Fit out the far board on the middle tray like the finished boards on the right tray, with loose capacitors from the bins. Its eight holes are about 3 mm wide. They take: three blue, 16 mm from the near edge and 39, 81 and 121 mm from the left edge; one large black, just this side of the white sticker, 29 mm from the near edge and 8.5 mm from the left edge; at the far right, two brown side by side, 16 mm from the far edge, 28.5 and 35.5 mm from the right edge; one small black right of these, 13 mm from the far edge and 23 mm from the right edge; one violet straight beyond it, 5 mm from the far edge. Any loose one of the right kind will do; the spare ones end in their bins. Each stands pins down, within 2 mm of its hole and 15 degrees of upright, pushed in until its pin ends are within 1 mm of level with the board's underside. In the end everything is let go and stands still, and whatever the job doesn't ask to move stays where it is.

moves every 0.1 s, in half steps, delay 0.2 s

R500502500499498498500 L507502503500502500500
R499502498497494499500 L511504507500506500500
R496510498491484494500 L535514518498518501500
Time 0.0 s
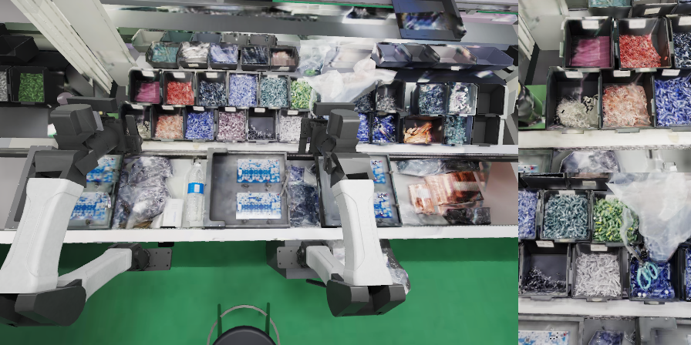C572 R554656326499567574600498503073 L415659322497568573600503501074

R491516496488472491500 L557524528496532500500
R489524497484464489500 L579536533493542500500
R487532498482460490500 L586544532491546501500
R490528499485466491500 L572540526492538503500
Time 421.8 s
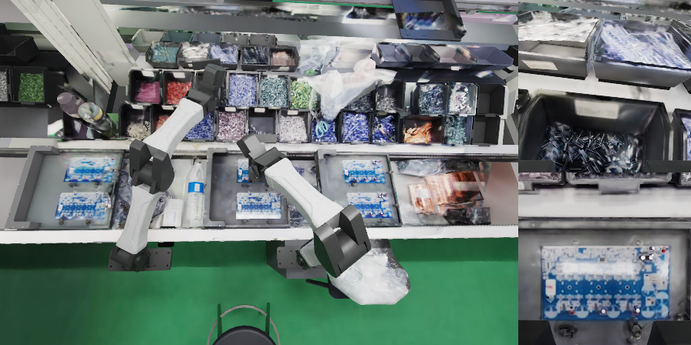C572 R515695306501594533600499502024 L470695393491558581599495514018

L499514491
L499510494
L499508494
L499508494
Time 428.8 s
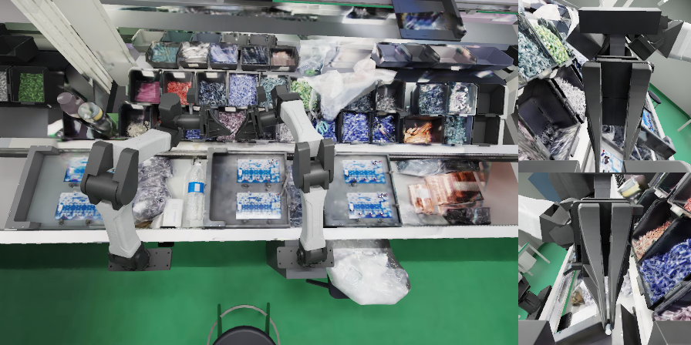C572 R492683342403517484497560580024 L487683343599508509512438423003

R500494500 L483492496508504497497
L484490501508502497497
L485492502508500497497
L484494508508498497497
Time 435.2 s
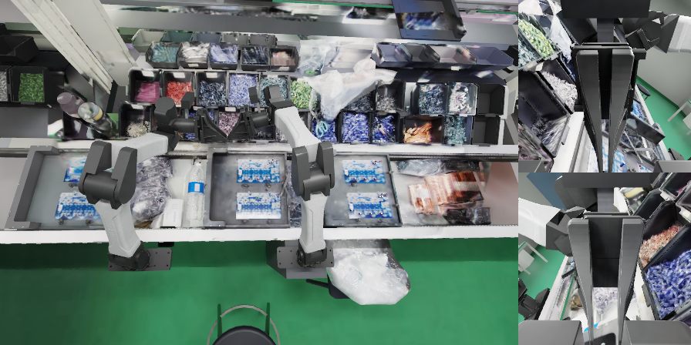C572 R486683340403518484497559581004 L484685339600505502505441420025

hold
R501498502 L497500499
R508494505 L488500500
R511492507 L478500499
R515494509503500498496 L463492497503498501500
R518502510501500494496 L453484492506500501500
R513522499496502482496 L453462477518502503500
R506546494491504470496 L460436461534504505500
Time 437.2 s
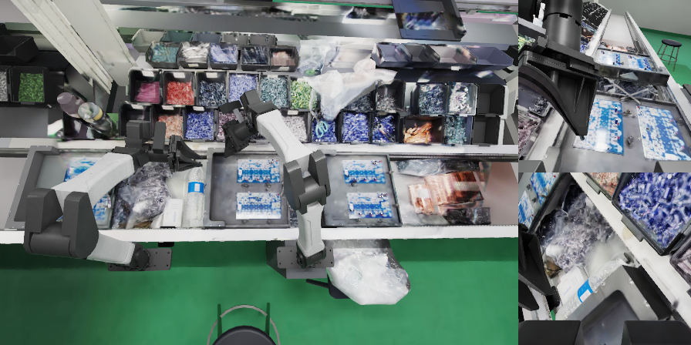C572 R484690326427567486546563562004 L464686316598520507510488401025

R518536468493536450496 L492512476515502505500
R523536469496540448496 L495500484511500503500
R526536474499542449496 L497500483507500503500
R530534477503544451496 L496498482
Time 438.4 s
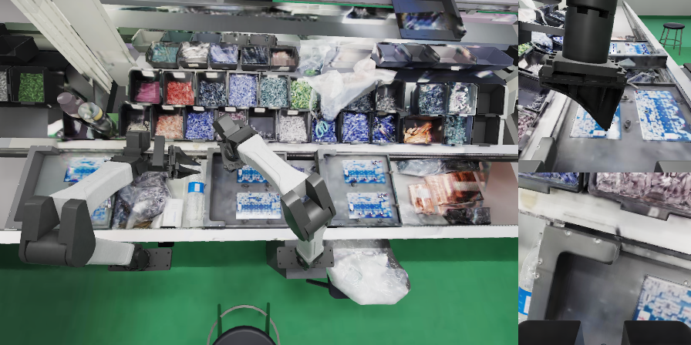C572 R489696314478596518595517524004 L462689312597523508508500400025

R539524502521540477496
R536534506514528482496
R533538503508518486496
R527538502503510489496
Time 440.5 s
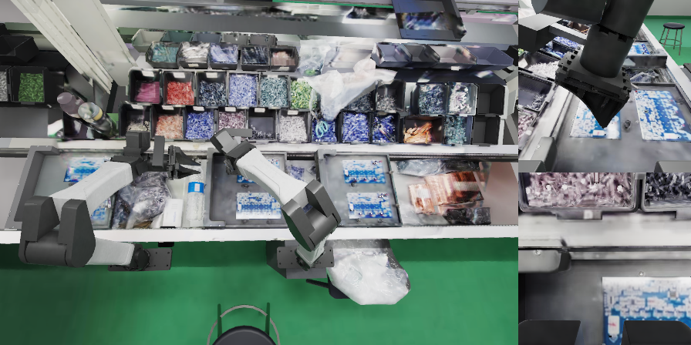C572 R495701315498593536600502501004 L462689312597523508508500400025

R503510498
R502504499
hold
hold
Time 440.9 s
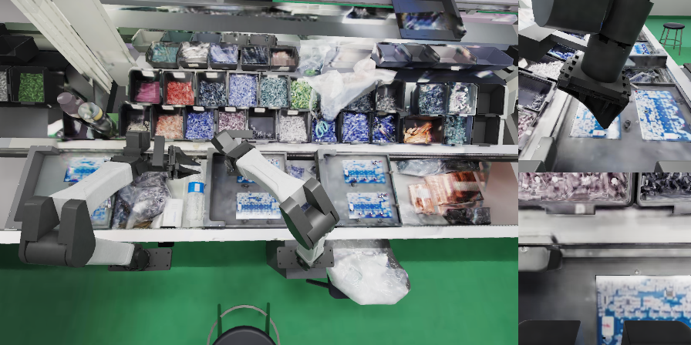C572 R496703315500594535600500501004 L462689312597523508508500400025

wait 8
R497504499501504502496
R496508498499506503496
R498512497499506503496
R498514497499506503496
R498514497
R499512498
R499512498
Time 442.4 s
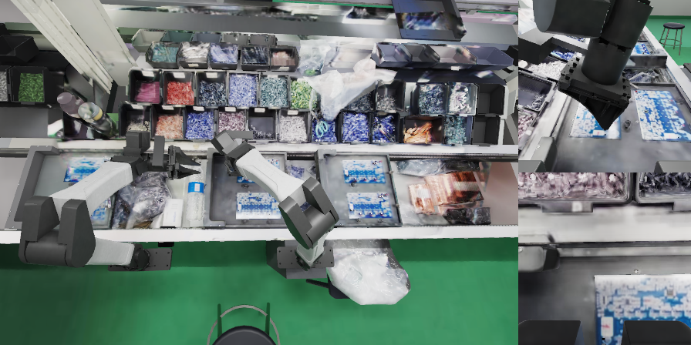C572 R497704314500594535600500500004 L462689312597523508508500400025

R499512498
R499510498
R499510498
R497508499
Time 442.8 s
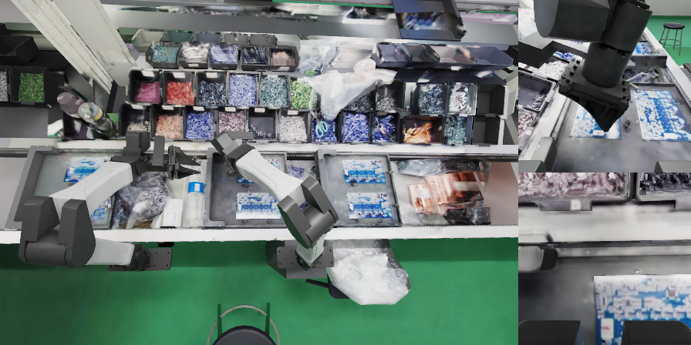C572 R497706314500594535600500500004 L462689312597523508508500400025

R499508498
R499508498
R499508498
R499508498
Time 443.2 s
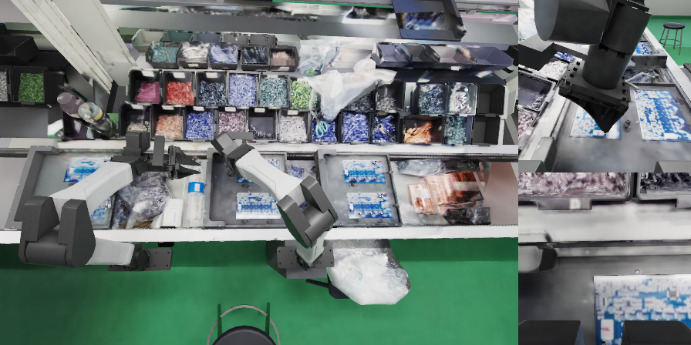C572 R497706314500594535600500500004 L462689312597523508508500400025

R499506498
R499504498
R499504498
hold
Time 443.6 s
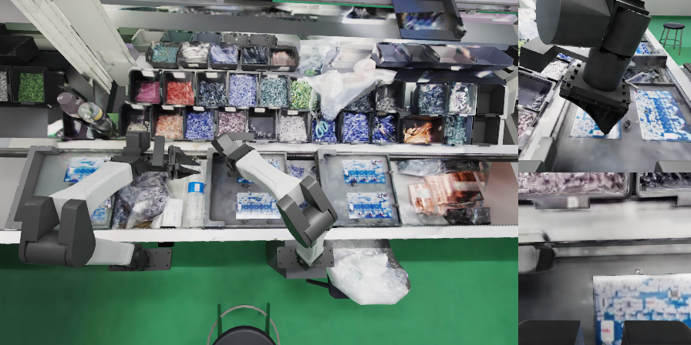C572 R497707314500594535600500499004 L462689312597523508508500400025

hold
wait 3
R501502497
R501504497499500498496
R501504497
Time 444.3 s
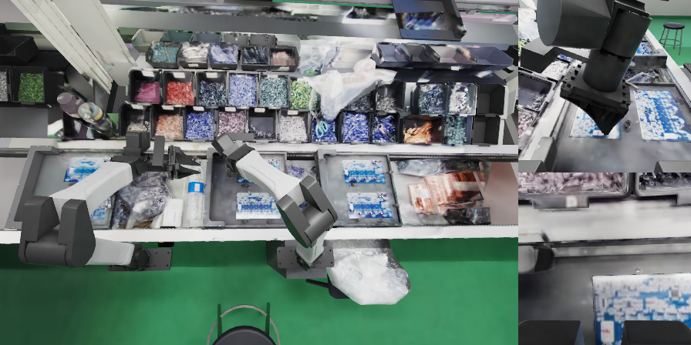C572 R497707314500594535600500498004 L462689312597523508508500400025

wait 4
R500494500500498500496
R498486501501498502496
R494480494490498499496
R490472487477496498496
R480460487471496502496
R474454485468494506496
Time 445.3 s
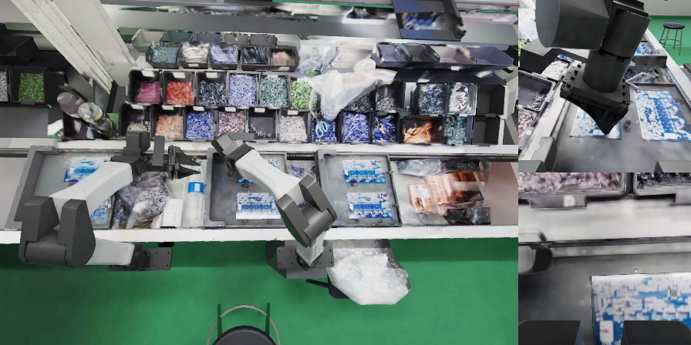C572 R497707314503595533600498498004 L462689312597523508508500400024

R471462499471494511496
R470468516476496515496
R481484519478496514496
R488496519482494513496
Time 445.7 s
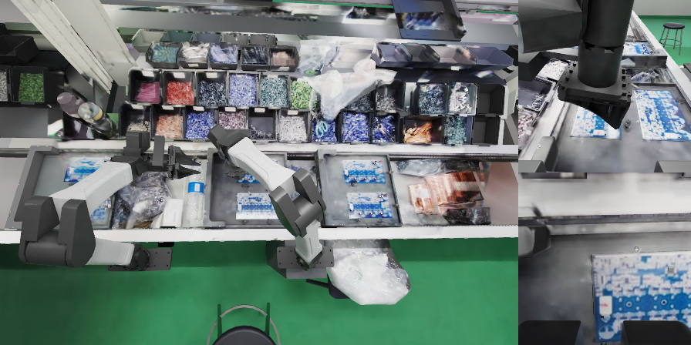C572 R496703310507599513600493499004 L462689312597523508508500400024

R489498516486494511496
R491496515487494510496
R489490516495494510496
R490488518499494510496
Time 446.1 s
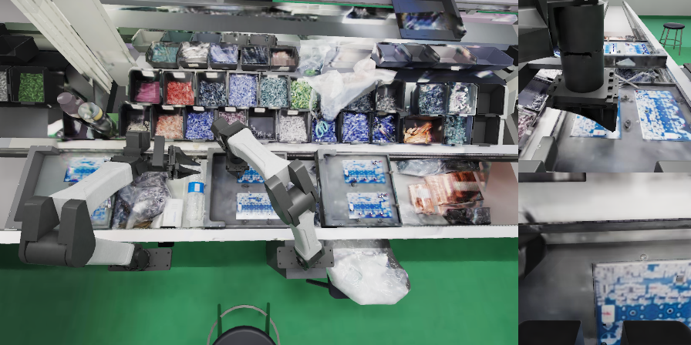C572 R496705311505600501600495499004 L462689312597523508508500400024

R492484517504496510496
R493484519504496510496
R496484517503496508496
R496486517503496508496
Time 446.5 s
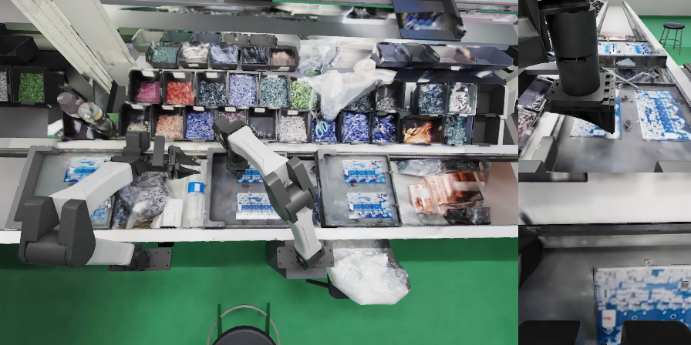C572 R496706311504600497600496500004 L462689312597523508508500400024

R495486515504498507496
R495486515504498507496
R494486513504498507496
R494486513504498507496
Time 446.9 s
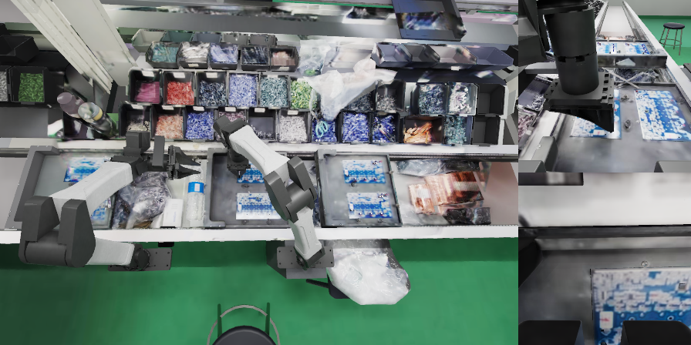C572 R497706312504600497600496501004 L462689312597523508508500400024

R494486513504498507496
R494486513504498507496
R494488513503498505496
R493488511503498505496
R492488510
R498494504
R498496501
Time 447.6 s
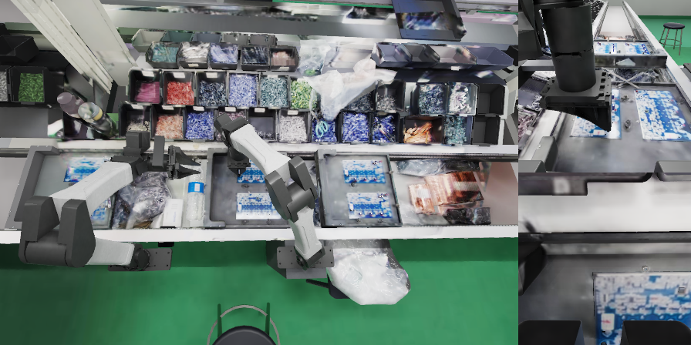C572 R496705313502600498600498501004 L462689312597523508508500400024

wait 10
R498490501503500501496
R499482503504500502496
R496488505513500502496
R494492506519500500496
R492478495525500499496
R495468477526502496496
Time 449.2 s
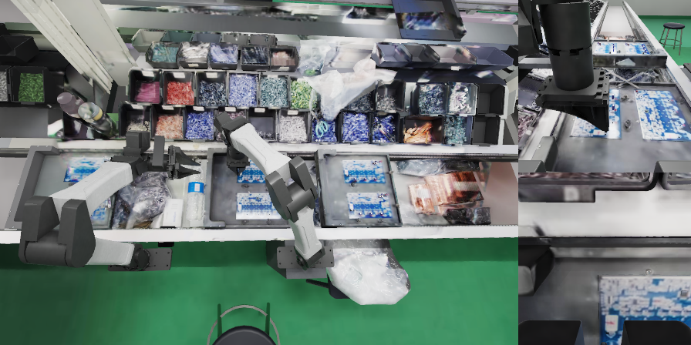C572 R495705315499600501600501502004 L462689312597523508508500400024

R496474474530502495496
R500484481530502495496
R513504487526504493496
R520518490521504492496
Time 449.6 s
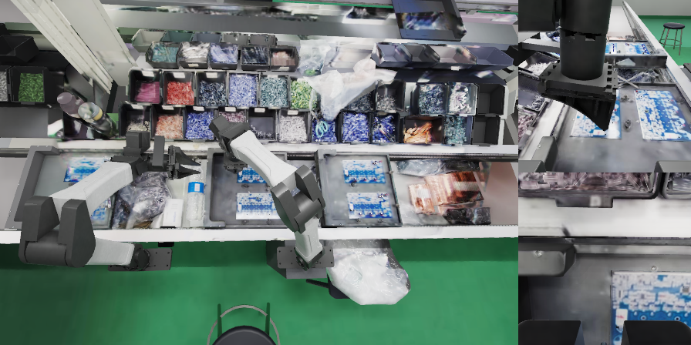C572 R493700314497599516600503503004 L462689312597523508508500400024

R521522489516504492496
R517518489514502492496
R515510491510502494496
R512506493507502496496
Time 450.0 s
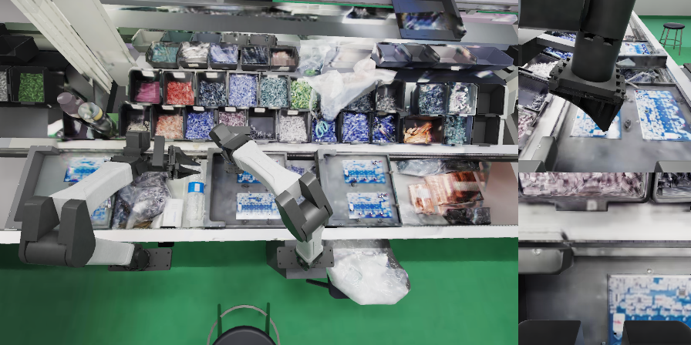C572 R494703315498596526600502502004 L462689312597523508508500400024

R512504493
R512504493
R512504493
R512504493
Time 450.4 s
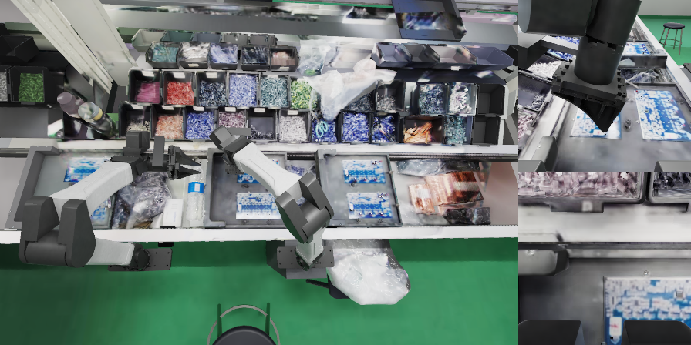C572 R495704315499596529600501502004 L462689312597523508508500400024

R512504493
R512504493
R514504492
R514504492
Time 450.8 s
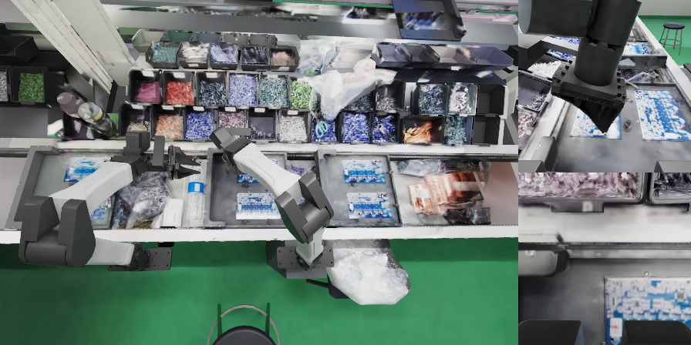C572 R495704315499596529600501502004 L462689312597523508508500400024

R514504492
R509500495
R503498498
hold
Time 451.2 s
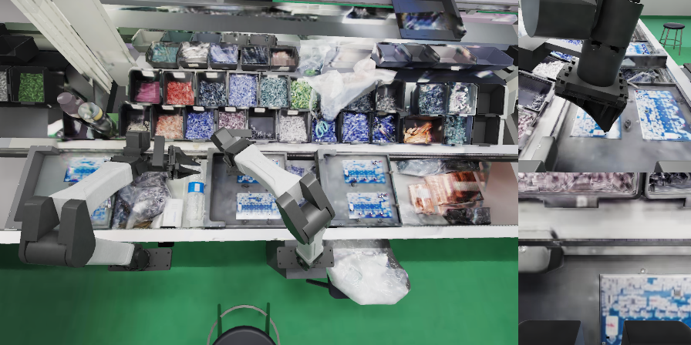C572 R496705314500596529600500501004 L462689312597523508508500400024

hold
hold
hold
hold
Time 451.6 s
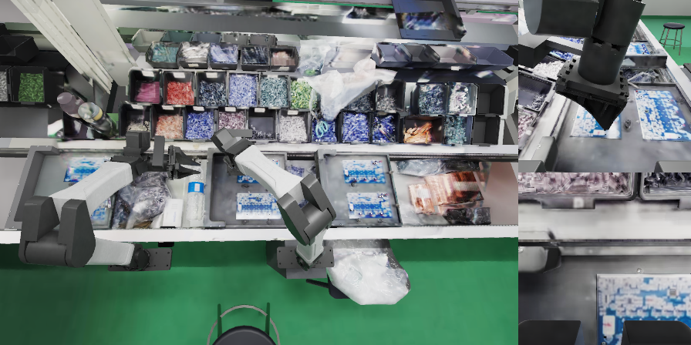C572 R496704314500595530600499501004 L462689312597523508508500400024

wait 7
R499502498500504500496
R500504496499508503496
R501508497499508503496
R501508497
R499506498
R499506498
R499506498
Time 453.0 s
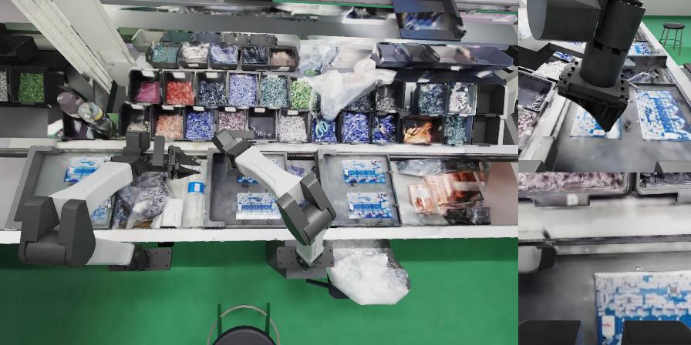C572 R496705314500595530600500498004 L462689312597523508508500400024

R500506500
R500506500
R501508497
R501508497
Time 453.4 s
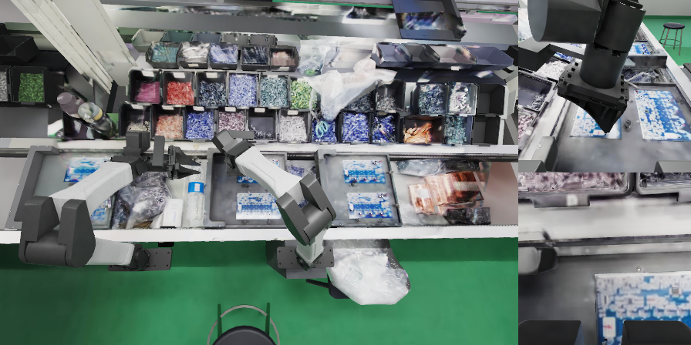C572 R496706314500595530600501498004 L462689312597523508508500400024

R501508497
R501508497
R501508497
R501508497
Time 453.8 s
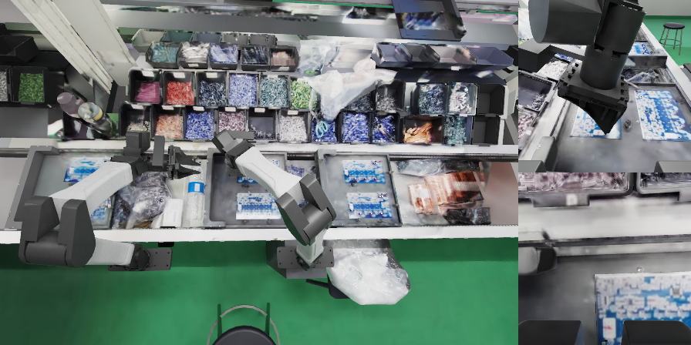C572 R496706314500595530600501498004 L462689312597523508508500400024

R502508499
R502508499
R501508497
R501506497
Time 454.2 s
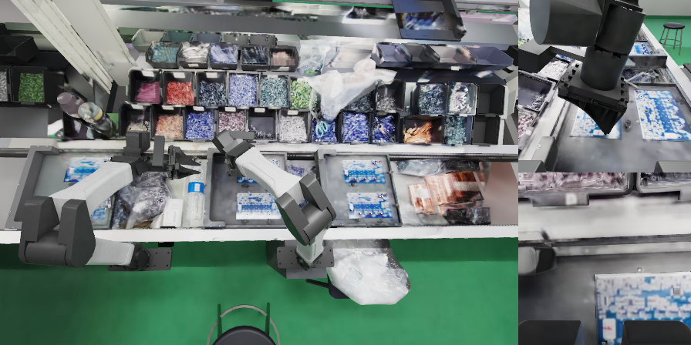C572 R496707314500595531600501498004 L462689312597523508508500400024

R501506497
R501506497
R501506497
R502506499
R502506499
R501506497
R501506497
R502506499
R502506499
R501506497
R499496498
R498488501501500502496
R496480500500500500496
R494472499499500498496
R490460495
R476448499
R473458510508500505496
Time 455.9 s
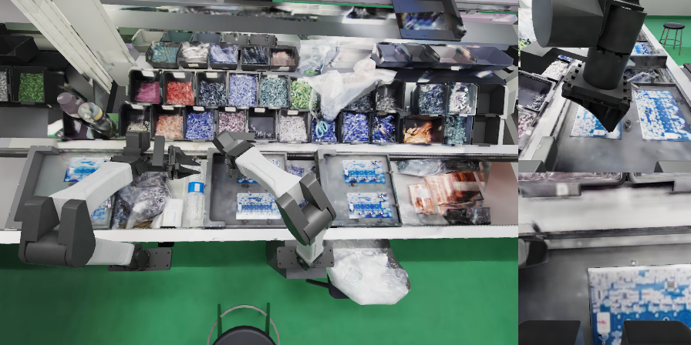C572 R498706312502596527600498497004 L462689312597523508508500400024

R478470518509500506496
R488480522509500506496
R492486521508500505496
R493488519508500505496
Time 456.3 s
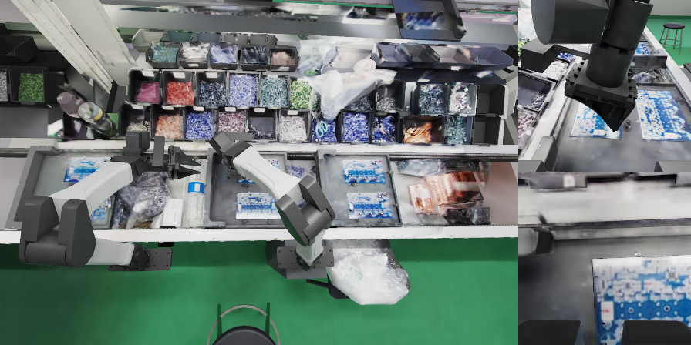C572 R496705310503596526600498497004 L462689312597523508508500400024

R496490517507500503496
R500490514
R503492512
R506494513
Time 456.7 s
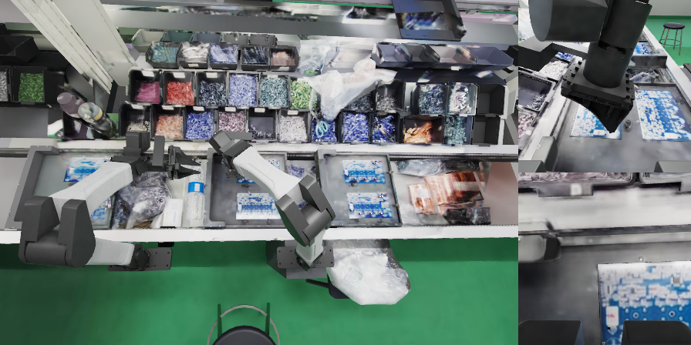C572 R495705312501596528600500497004 L462689312597523508508500400024

R506494513
R508494514
R508494514
R507494512
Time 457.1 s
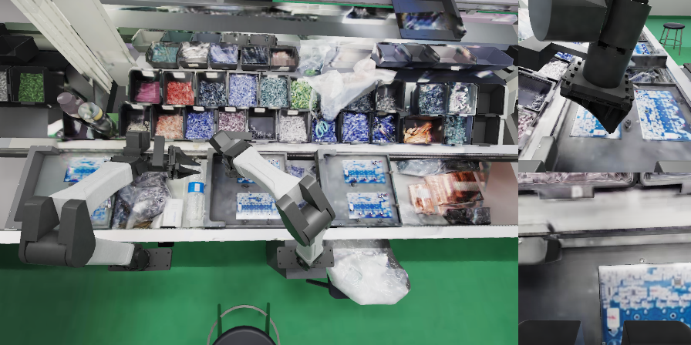C572 R495705312501596529600500497004 L462689312597523508508500400024

R506494510
R505494509
R505494509
R504494510
R503494508
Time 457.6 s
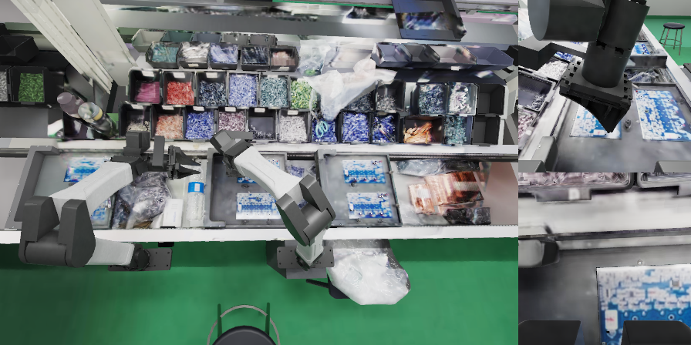C572 R496705313501596529600500497004 L462689312597523508508500400024

R500494504
R500494504
R498494504
R498494504
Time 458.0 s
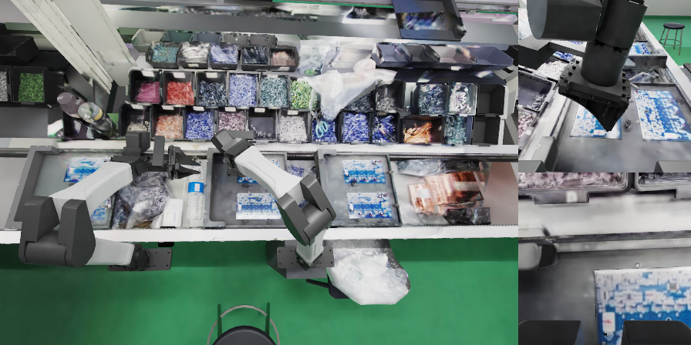C572 R496705313501596529600500497004 L462689312597523508508500400024

R498494504
R498494504
R498494504
R498494504
R497494502
R497494502
R498494504
R498494504
R497494502
R497496502
R498496501
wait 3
R501500502500494500496
R501502502499490498496
R501504502499492498496
R501508502500494500496
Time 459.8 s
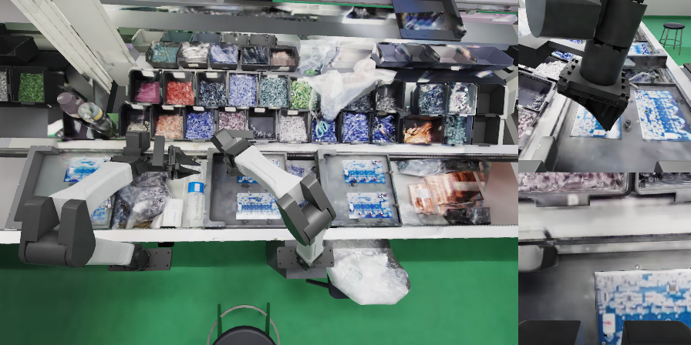C572 R496704313501596530600499498004 L462689312597523508508500400024

R502512499
R503514498
R506518491
R506520491
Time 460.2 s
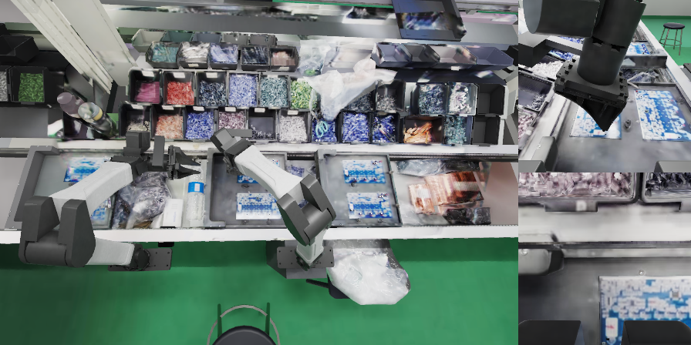C572 R496704315500595531600500501004 L462689312597523508508500400024

R508520490495498496496
R509522488495498496496
R510524486493498497496
R510524486492498495496
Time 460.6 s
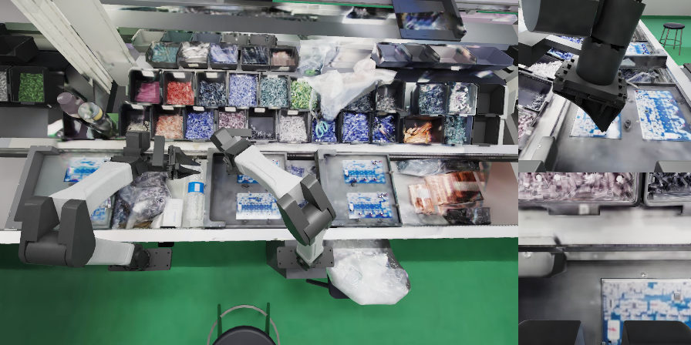C572 R495704315499595532600501501004 L462689312597523508508500400024

R512526485492498495496
R512526485492500495496
R511528484491500494496
R511528484491500494496
R512528485491500494496
R512528485491498494496
R512528485491498494496
R512528485491500494496
R512526485492500495496
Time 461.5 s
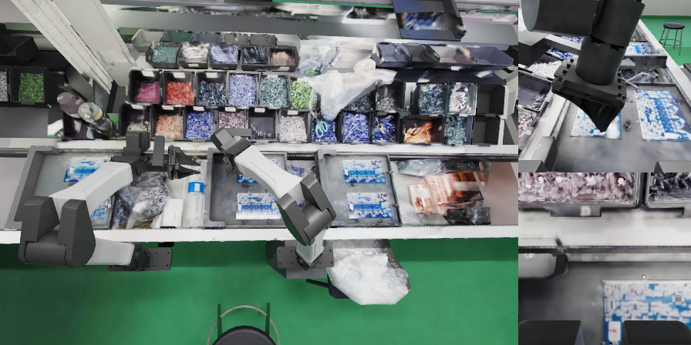C572 R495704316499595532600501501004 L462689312597523508508500400024

R509518488495500496496
R503508493
R502504496
R502504496
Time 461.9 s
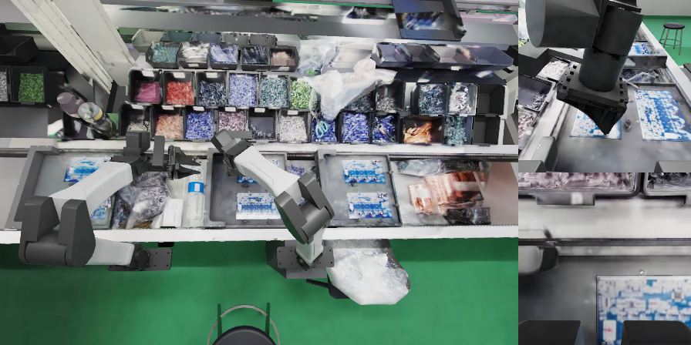C572 R496707314501595530600499501004 L462689312597523508508500400024

R502504496
R502504496
R502504496
R502504496
R501504497
R501504497
R501504497
R502504496
R501496497501500502496
R500488500
R496480498
R494472494497500499496
R486460490
